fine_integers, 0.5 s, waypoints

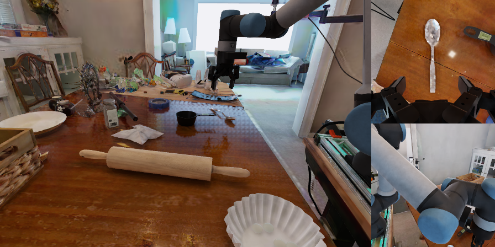R 467 -351 128, 0 0 -100, 81 59 0, 85. Camera 438 539 329, 20 -89 -40, -97 -23 3
46734,-35055,12756,-14260,-27972,-31,8486

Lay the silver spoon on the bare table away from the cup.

46887,-35149,14015,-14276,-28039,59,8494
